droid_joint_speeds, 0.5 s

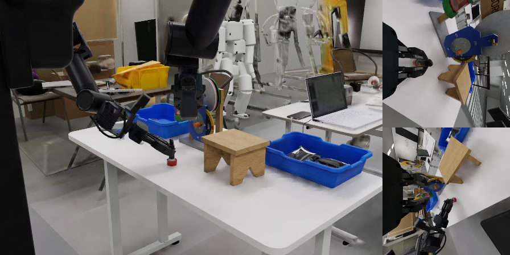R joints -96 -74 146 -125 118 4 14, 348 -165 242, 50 58 -64, -76 66 0, 39. L joints -41 22 -116 -72 65 -22 36, 369 -43 52, 67 -47 -58, -57 -82 0, 21. Camera -436 -1059 540, 64 71 -30, 75 -67 -1

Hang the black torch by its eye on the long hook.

[0.00, 0.00, 0.00, 0.00, 0.00, 0.00, 0.00, 0.62, -0.26, 0.21, 0.01, -0.67, 0.05, 0.23, 0.39, 1.00]
